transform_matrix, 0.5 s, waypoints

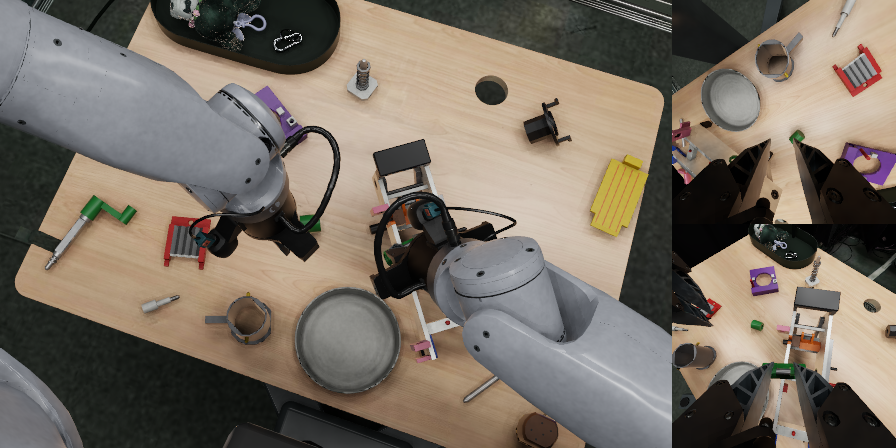R 322 13 148, 35 37 -86, 70 -71 -2, 23. L 293 155 124, 0 -18 -98, 43 89 -16, 26. Camera 93 23 937, 27 9 -96, 33 -95 0
right matrix: 0.617 0.704 0.350 0.322 0.602 -0.710 0.366 0.013 0.507 -0.015 -0.862 0.148; gripper: 0.023
left matrix: -0.903 0.429 0.003 0.293 0.422 0.889 -0.180 0.155 -0.079 -0.161 -0.984 0.124; gripper: 0.026

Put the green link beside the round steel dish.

right matrix: 0.610 0.714 0.343 0.296 0.614 -0.700 0.366 0.123 0.502 -0.012 -0.865 0.091; gripper: 0.000
left matrix: -0.960 0.268 0.084 0.259 0.270 0.962 0.022 0.288 -0.075 0.044 -0.996 0.110
